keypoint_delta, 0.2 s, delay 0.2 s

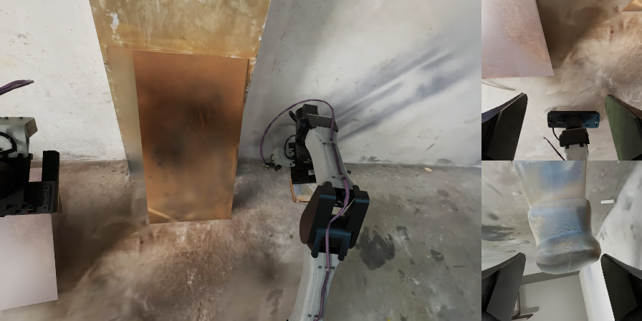R 347 650 513, 36 92 17, -1 -17 98, 87. L -306 478 233, -5 90 44, 99 -1 14, 87. Camera 784, 12 78 62, 99 -15 0

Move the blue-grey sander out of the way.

R510514507494501501494506493
